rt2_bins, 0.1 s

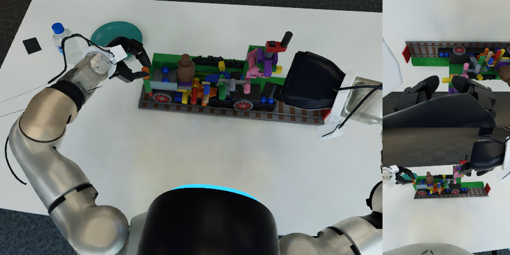R 308 -135 261, 48 0 -88, -3 100 -1, 22, tips -15 65 132, -15 94 129, -51 38 63. L 403 181 154, 3 -71 -71, 100 2 3, 16, tips 3 68 125, 4 90 130, 43 37 57. Camera -4 10 699, 44 6 -90, 14 -99 0

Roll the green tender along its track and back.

0 128 128 128 128 128 128 180 128 128 128 128 128 128 128 128 128 128 132 128 128 128 128 255 128 128 128 128 128 128 128 128 128
